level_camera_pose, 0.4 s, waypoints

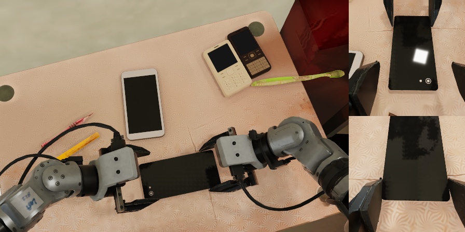R 66 725 149, -77 61 -18, -23 0 97, 71. L -45 680 126, 81 57 16, 21 -2 -98, 79. Camera 735, 0 94 33, 100 0 0
R516681287423561482477500597071 L489670282581557516521498402079

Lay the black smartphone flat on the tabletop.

R517682288424562483478501598030 L501675284581557516520499402080
